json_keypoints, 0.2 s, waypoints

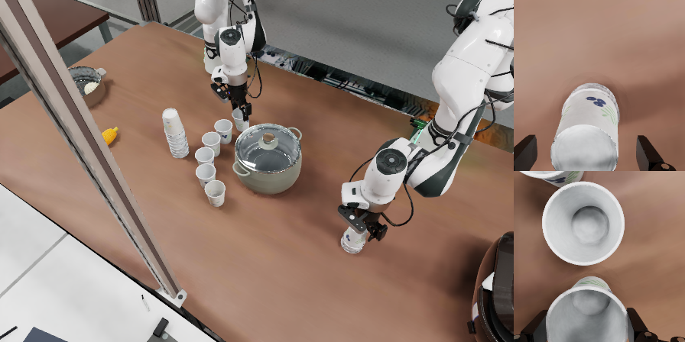R 291 -199 96, -3 3 -100, -37 -93 -2, 72. L 532 412 102, -3 0 -100, -33 -94 1, 89. Camera 1142 422 1090, -51 -33 -80, -53 85 -1
{"right": {"points": [294.7, -203.0, 215.9, 307.8, -156.5, 96.8, 273.9, -242.3, 95.3]}, "left": {"points": [534.7, 411.9, 221.7, 513.4, 360.6, 102.2, 549.8, 463.5, 101.3]}}

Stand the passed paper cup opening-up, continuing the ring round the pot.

{"right": {"points": [296.1, -202.6, 205.2, 305.0, -177.6, 85.3, 285.8, -226.1, 85.1]}, "left": {"points": [534.7, 411.8, 221.7, 513.3, 360.3, 102.2, 549.8, 463.6, 101.3]}}
